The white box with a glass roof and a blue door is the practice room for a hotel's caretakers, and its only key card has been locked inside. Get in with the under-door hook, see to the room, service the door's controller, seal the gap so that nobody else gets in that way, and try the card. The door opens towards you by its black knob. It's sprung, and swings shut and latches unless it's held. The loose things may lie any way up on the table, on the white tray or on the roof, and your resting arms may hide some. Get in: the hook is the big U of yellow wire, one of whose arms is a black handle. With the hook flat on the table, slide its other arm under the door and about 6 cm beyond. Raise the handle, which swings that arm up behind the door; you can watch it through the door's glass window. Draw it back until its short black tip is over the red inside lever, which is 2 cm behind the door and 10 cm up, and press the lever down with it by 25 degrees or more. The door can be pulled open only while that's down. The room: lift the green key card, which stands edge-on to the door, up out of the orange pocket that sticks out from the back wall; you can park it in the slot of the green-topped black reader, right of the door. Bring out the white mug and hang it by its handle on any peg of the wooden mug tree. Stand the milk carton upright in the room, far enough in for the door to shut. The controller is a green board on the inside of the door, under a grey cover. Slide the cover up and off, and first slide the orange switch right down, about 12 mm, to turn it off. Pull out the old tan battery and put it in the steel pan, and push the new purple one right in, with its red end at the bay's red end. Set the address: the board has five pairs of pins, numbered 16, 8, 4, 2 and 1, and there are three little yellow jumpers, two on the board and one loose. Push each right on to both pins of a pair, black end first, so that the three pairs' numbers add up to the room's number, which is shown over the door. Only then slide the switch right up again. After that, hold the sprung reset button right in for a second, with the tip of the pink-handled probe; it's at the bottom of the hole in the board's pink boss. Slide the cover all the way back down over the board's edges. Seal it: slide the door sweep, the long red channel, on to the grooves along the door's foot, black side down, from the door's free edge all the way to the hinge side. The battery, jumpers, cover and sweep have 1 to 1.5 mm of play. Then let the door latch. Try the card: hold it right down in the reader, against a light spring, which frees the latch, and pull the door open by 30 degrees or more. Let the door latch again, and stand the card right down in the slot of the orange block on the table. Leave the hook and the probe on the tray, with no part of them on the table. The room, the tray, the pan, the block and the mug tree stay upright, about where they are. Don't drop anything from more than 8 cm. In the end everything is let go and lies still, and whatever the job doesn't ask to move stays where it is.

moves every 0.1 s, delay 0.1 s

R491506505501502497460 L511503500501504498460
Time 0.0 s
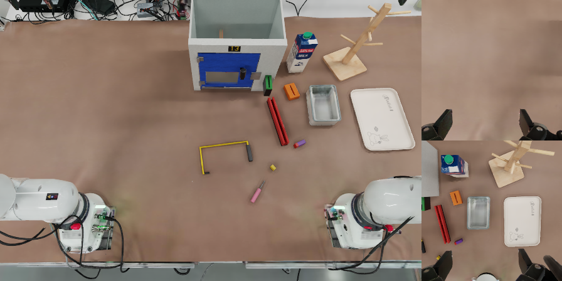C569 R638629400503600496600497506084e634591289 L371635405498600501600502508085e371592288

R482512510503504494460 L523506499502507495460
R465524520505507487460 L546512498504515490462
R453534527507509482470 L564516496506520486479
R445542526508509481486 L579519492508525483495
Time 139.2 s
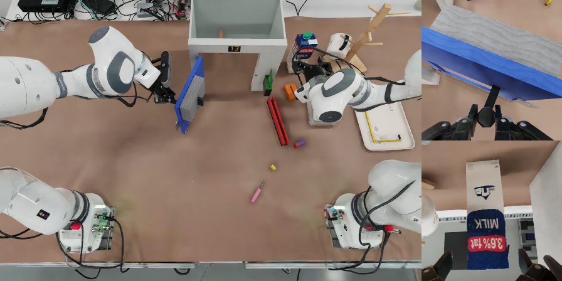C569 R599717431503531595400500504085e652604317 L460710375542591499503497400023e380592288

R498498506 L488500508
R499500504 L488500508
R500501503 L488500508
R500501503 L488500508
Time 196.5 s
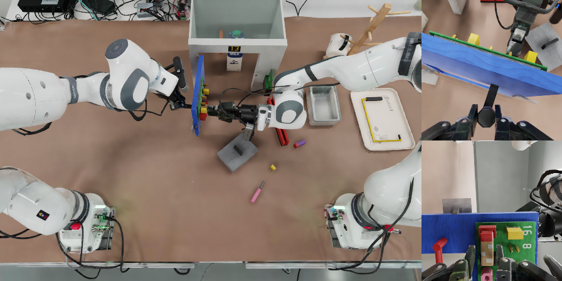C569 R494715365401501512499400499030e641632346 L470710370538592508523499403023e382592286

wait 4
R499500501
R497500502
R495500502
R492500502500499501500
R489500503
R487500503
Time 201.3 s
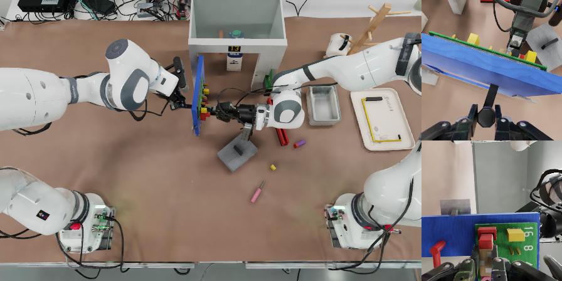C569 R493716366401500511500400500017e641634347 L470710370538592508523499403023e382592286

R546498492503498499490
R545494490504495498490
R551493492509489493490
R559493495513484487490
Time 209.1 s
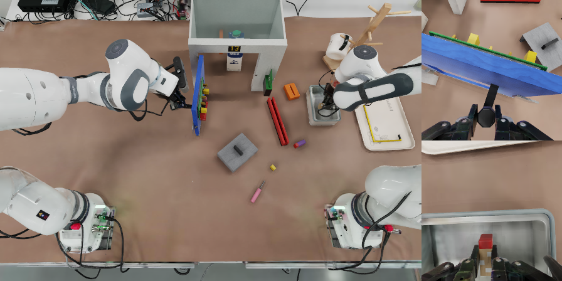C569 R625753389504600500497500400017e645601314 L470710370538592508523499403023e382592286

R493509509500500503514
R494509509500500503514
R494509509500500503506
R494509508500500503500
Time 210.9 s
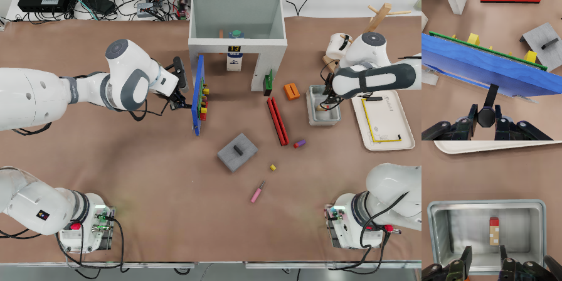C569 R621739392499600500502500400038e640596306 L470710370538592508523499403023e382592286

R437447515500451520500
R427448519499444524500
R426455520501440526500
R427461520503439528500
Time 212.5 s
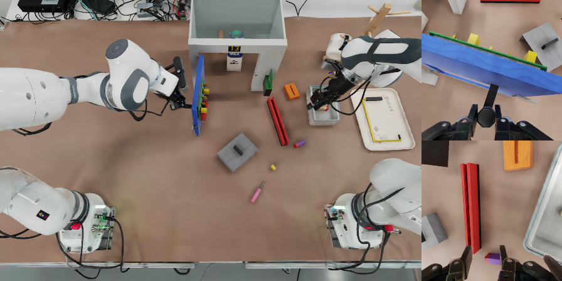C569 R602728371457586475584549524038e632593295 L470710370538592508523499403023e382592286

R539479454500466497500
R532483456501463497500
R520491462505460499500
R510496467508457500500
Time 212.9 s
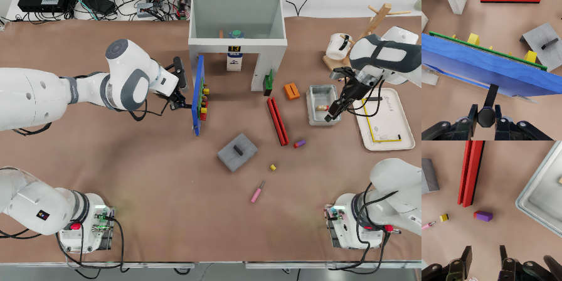C569 R615722355474587459571546552038e620592285 L470710370538592508523499403023e382592286

R496502474513454501500
R487507478516451502500
R478512486521449503500
R472517492523449505500e482510441
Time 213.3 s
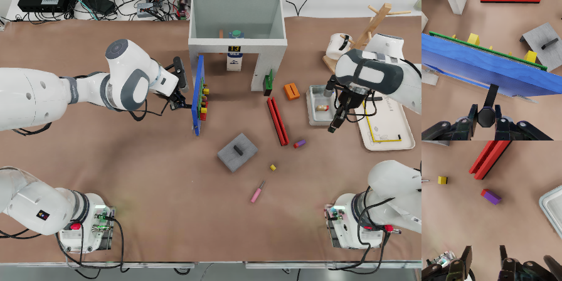C569 R613723348490591460544540580038e612594275 L470710370538592508523499403023e382592286

R466519496524451507500e493508445
R462519498523453508500
R463519499520457509500
R465519500518460509500
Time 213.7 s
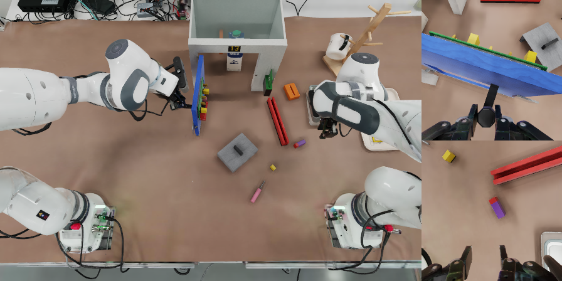C569 R604729346504598480498521598038e608596260 L470710370538592508523499403023e382592286

R470520501515466508500
R473522501513471507500
R480523500508480506500
R483525499504487505500
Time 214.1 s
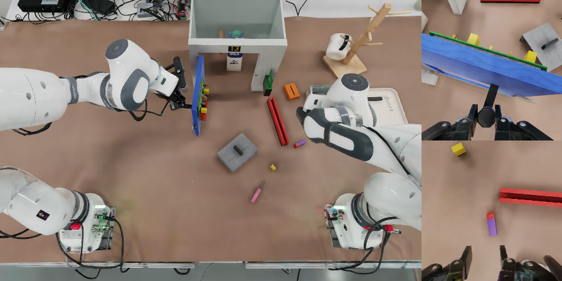C569 R597735346505600499463502593038e611596254 L470710370538592508523499403023e382592286

R485524499500493505500
R484524499498495506500
R485522500497497506500
R487520501497498506500
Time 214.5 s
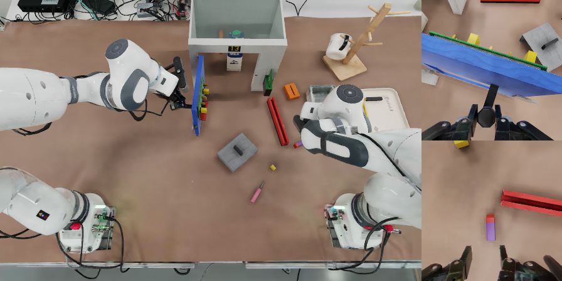C569 R597739346505600502458500591038e611596257 L470710370538592508523499403023e382592286

R488516501497498506500
R488511501498498505500
R489508501498498505500
R489506501498498504500
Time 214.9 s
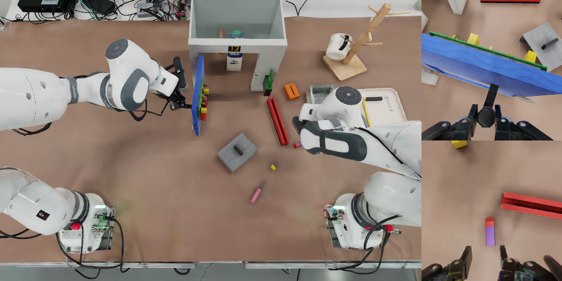C569 R596742346504600501459500591038e612594262 L470710370538592508523499403023e382592286

R490505501498498504500
R490505501498498504500
R490505501498498504500
R490505501498498504500
R490505501498498504500
R490505502498498504500
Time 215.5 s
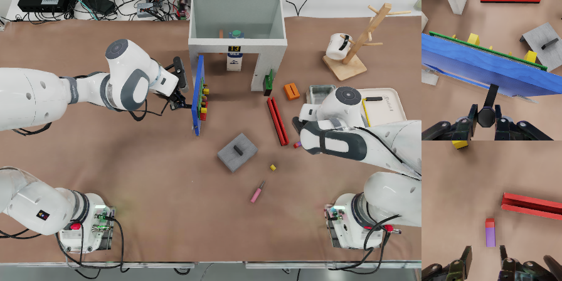C569 R596743345503600501458500591038e612594263 L470710370538592508523499403023e382592286

R490503502499499504500
R491502502499500503500
R492500502
R493499502
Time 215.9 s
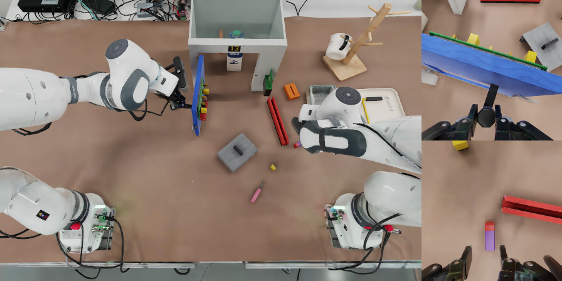C569 R595744345501600500457501590038e612594266 L470710370538592508523499403023e382592286

R494498502
R494498502
R495498502
R495498502
R495498502
R495498502
R495498502
R495498502
R496499501
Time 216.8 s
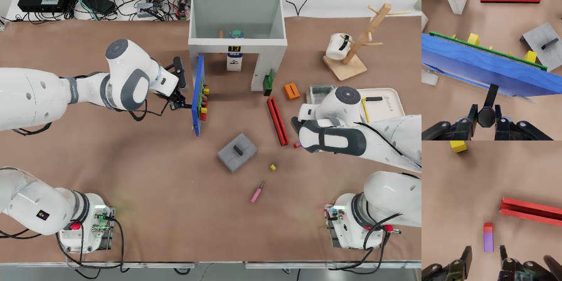C569 R594744346501600500457500590038e613594267 L470710370538592508523499403023e382592286

hold
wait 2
R500502499
R500503499
R500503499
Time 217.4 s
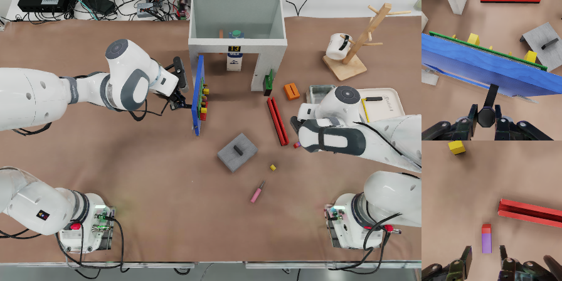C569 R594744346500600500457500590038e612594267 L470710370538592508523499403023e382592286

R500503500
R499502500
hold
hold
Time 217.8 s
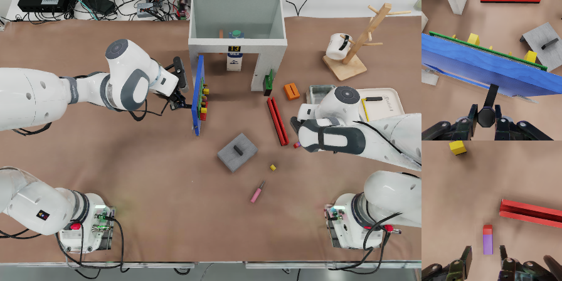C569 R593745345500600499457501590038e613593268 L470710370538592508523499403023e382592286

hold
hold
hold
hold
hold
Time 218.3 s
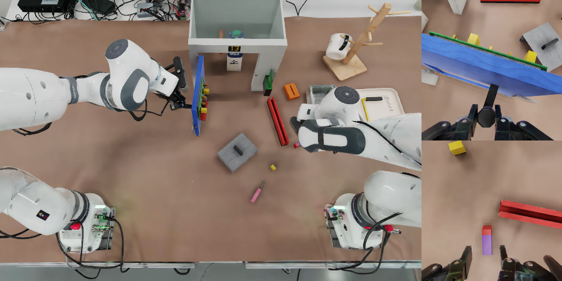C569 R593745346500600500457500590038e613593268 L470710370538592508523499403023e382592286

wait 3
R501507500
R501514500
R502521499
R503526497
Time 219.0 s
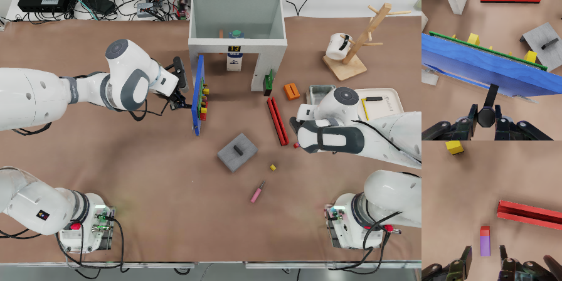C569 R593746347500600501456499590038e613593271 L470710370538592508523499403023e382592286

R503525495
R501523494
R500518494
R500514494
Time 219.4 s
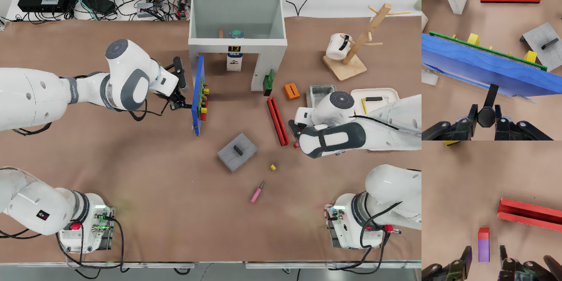C569 R593752347500600501456499590038e616593283 L470710370538592508523499403023e382592286

R501511494
R502509494
R503506493
R503505492
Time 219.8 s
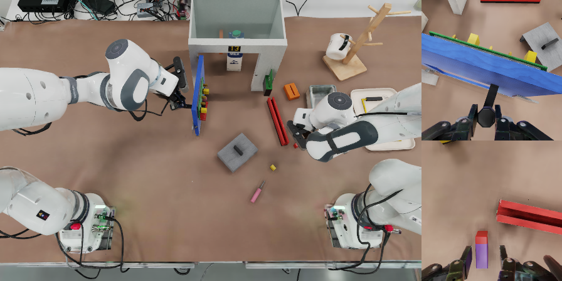C569 R593755347499600500456499590038e622593292 L470710370538592508523499403023e382592286

R503504492e507500505
R504504492
R505504492
R505504493
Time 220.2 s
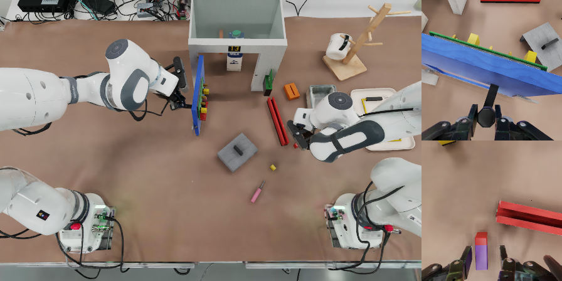C569 R593755347499600500456499590038e625593294 L470710370538592508523499403023e382592286

R504503492
R504503492
R503503492
R504503492
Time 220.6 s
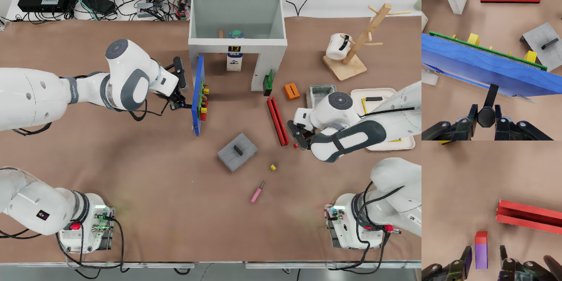C569 R593755347499600500456499590038e625593294 L470710370538592508523499403023e382592286

R504503492
R504503492
R504503492
R504503493
R505503493e499500499
R506503494
R506503493
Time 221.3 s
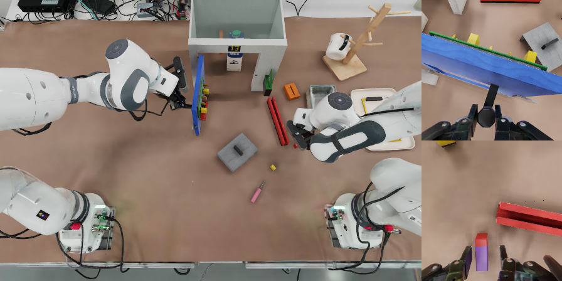C569 R592755347499600500457499590038e625593294 L470710370538592508523499403023e382592286

R505503493
R505503493
R506503494
R506503494
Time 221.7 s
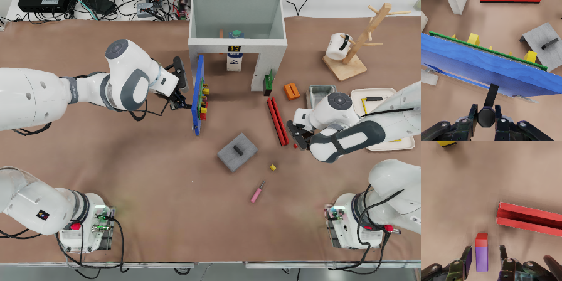C569 R592755347499600500457500590038e625593294 L470710370538592508523499403023e382592286

R506503494
R506503494
R504502495e499500499
R501501498500500500500e500500500
R499500500e500500500
Re500500500
hold
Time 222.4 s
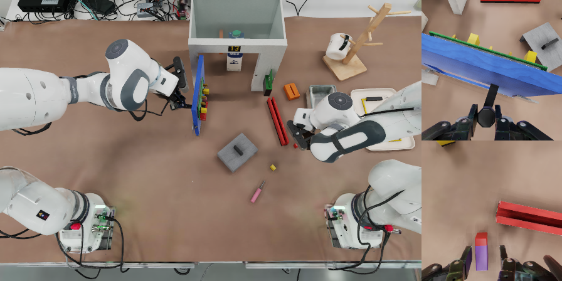C569 R592755347499600500457499590038e625593294 L470710370538592508523499403023e382592286

hold
hold
hold
R500497499
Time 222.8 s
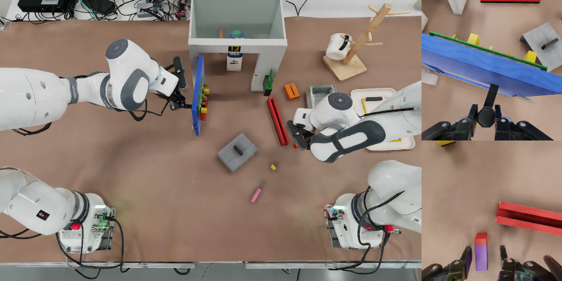C569 R592755347499600500457499590038e625593294 L470710370538592508523499403023e382592286

R501495499
R502492499
R506489500501499496500
R509486502502499495500
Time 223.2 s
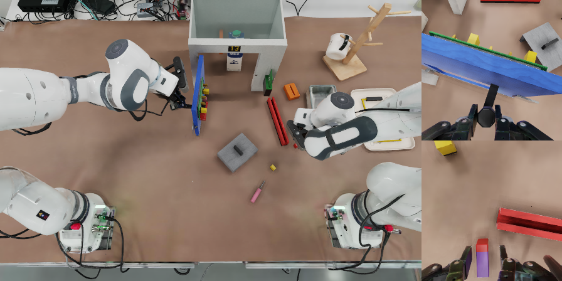C569 R590755345494600498458500591038e622593291 L470710370538592508523499403023e382592286

R510484504502499494500
R510482504503499495500
R510482504502499495500
R509482503502499496500
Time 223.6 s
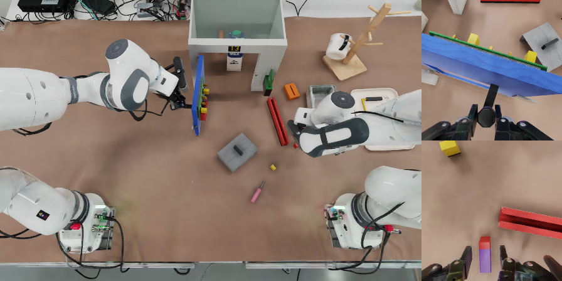C569 R591752345496600498457500590038e619592285 L470710370538592508523499403023e382592286

R508482502502500496500
R507483502501500497500
R507483501501500497500
R506484501
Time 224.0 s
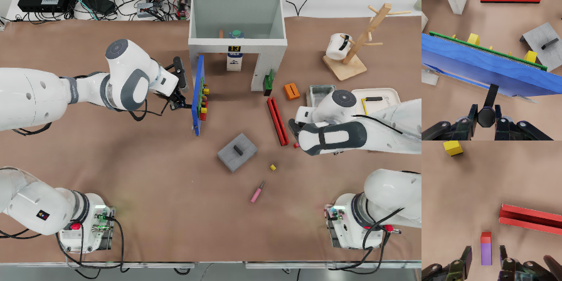C569 R592749345498600499457500590038e616592278 L470710370538592508523499403023e382592286

R505485501
R505488501
R504490501
R504492501e490504478
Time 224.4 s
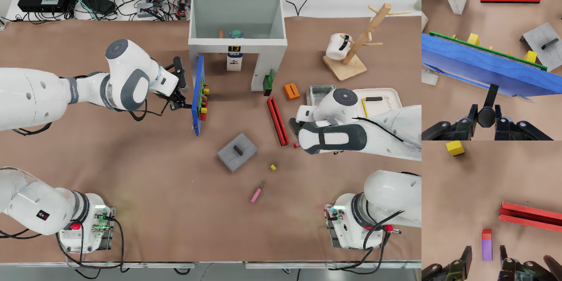C569 R593747345499600499457500590038e615593274 L470710370538592508523499403023e382592286

R504493500e490504479
R504493500
R504493500
R504494501
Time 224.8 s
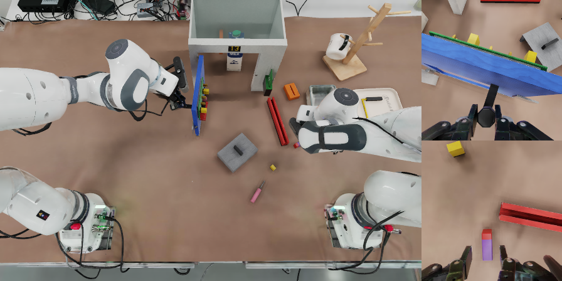C569 R592747345498600499457500590038e615593273 L470710370538592508523499403023e382592286

R504494501
R504494501
R505494501
R505494501
R505494501
R505494501
R505501501
R505508502
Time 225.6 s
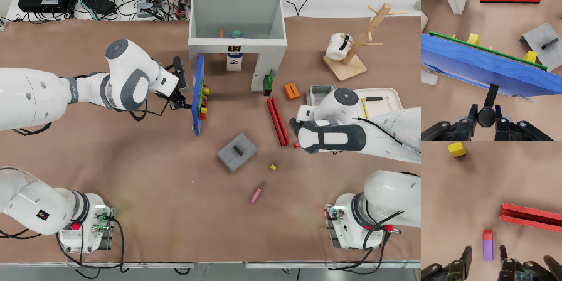C569 R592747345499600499457500590038e614593273 L470710370538592508523499403023e382592286

R504514502
R502519503
R500521502
R497522499
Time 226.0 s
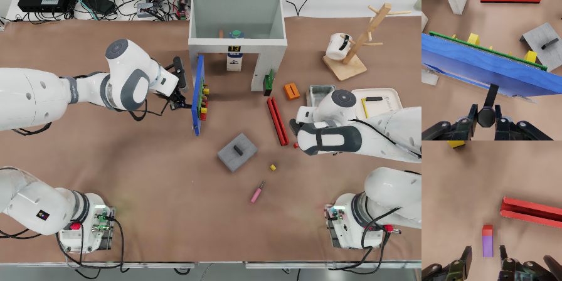C569 R595749346502600500456501590038e613593275 L470710370538592508523499403023e382592286

R494520498499501503500
R492517497499501504500
R490512497500501505500e524500536
R488509498500502506500e515501524
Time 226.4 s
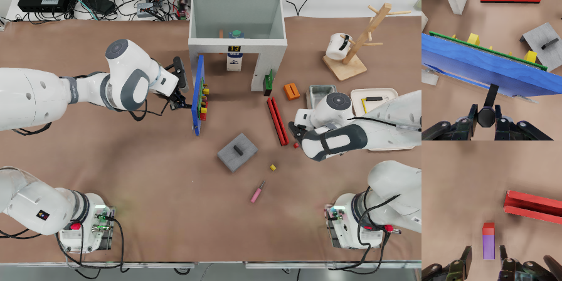C569 R597754346505600499456503590038e616593286 L470710370538592508523499403023e382592286

R488505499501501505500
R490504500502500504500
R491502502502500503500
R493501504503500503500
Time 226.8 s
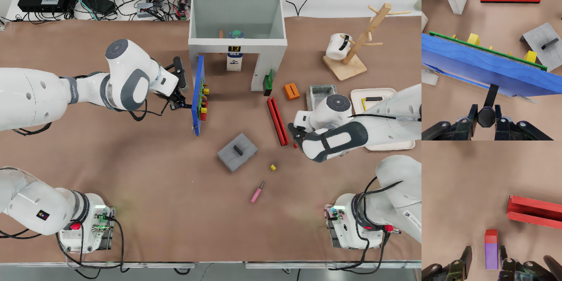C569 R595757344502600497457503590038e617594290 L470710370538592508523499403023e382592286

R495501506503500502500
R496501508503499502500
R497501509504499501500
R497501511504499500500
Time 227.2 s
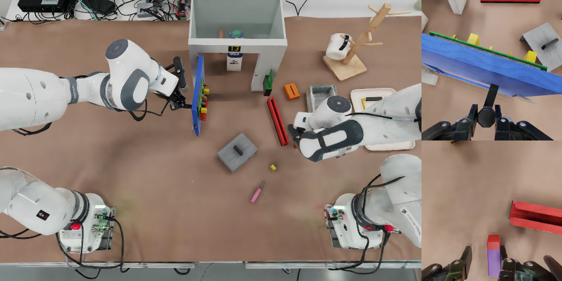C569 R594758343500600496458503590038e616594291 L470710370538592508523499403023e382592286

R497501511504500500500
R497501512504499500500
R496501513504499500500
R496500514504499500500
